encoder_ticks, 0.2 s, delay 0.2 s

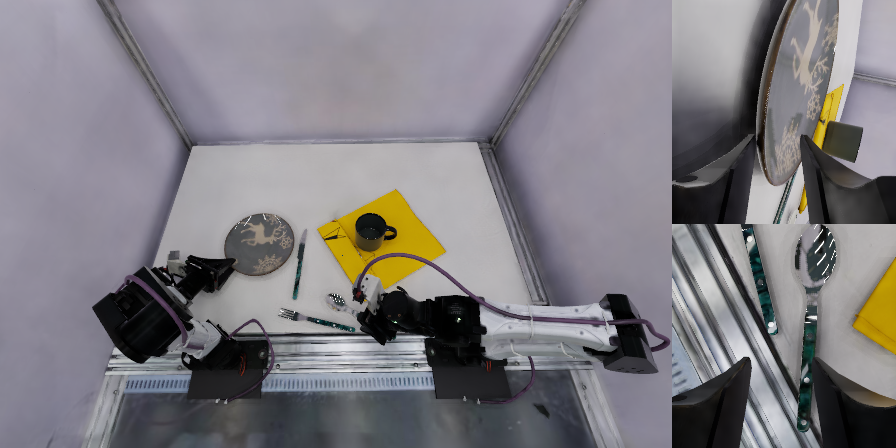R joints 79 52 31 -22 9 16, 64 -50 98, 29 68 -67, 88 -46 -10, 44. L joints 48 84 13 16 61 -33, 243 340 31, 84 -37 -40, 32 -25 91, 33. Camera -110 14 855, 51 1 -86, -1 -100 -2
2951,2641,2399,1798,2152,2228,44,2596,3005,2199,2232,2737,1672,33

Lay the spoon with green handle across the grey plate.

2950,2667,2377,1794,2220,2229,43,2720,2967,2312,1850,2785,1932,32
